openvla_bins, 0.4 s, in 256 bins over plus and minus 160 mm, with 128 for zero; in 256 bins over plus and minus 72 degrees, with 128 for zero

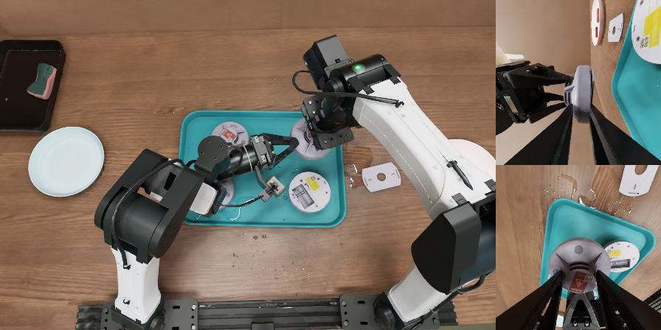R 146 -67 718, -7 22 97, 31 93 -19, 46. L 96 -45 737, 94 -31 11, -4 22 98, 22. Camera 809, -1 -33 -94

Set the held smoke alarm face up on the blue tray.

128 128 128 128 128 128 3 128 128 126 129 128 128 0
